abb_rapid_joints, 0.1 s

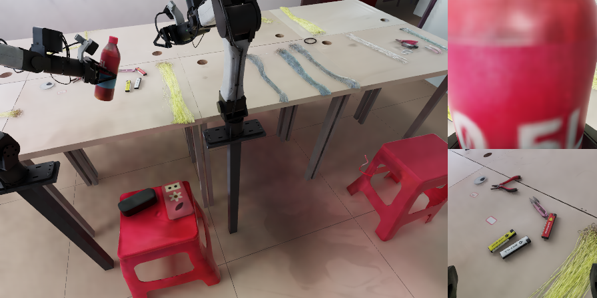R joints 7 83 52 -3 -43 -11, 375 -181 196, 52 75 -41, 74 -64 -22, 98. L joints -35 84 45 6 33 12, 274 36 150, 26 -85 -46, -93 -35 12, 60. Camera -605 -137 597, 66 -18 -73, -28 -96 -2
T_ROB_R: MoveAbsJ [6.8,82.7,52.2,-3.4,-43.2,-10.5], vmax, fine, tool0;
T_ROB_R: g_MoveTo 98.2;
T_ROB_L: MoveAbsJ [-35.2,84.1,44.7,5.7,33.1,12.3], vmax, fine, tool0;
T_ROB_L: g_MoveTo 60.0;

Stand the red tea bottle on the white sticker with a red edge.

T_ROB_R: MoveAbsJ [8.5,89.0,51.8,8.0,-49.6,-9.8], vmax, fine, tool0;
T_ROB_L: MoveAbsJ [-29.2,90.4,45.8,22.3,42.2,12.5], vmax, fine, tool0;
T_ROB_L: g_MoveTo 19.8;
